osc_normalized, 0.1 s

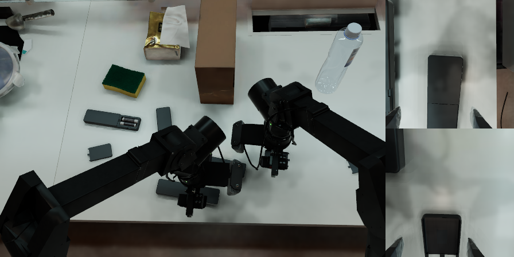R 325 -131 34, -3 -2 -100, 99 -14 -3, 55. L 235 40 62, -1 -16 -99, -99 11 -1, 56. Camera -1 4 864, 43 7 -90, 3 -100 -6

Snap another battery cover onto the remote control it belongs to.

[-0.005, -0.002, -0.038, 0.000, 0.000, 0.000, -0.28, 0.077, 0.018, 0.035, -0.339, 0.020, 0.024, -0.32]
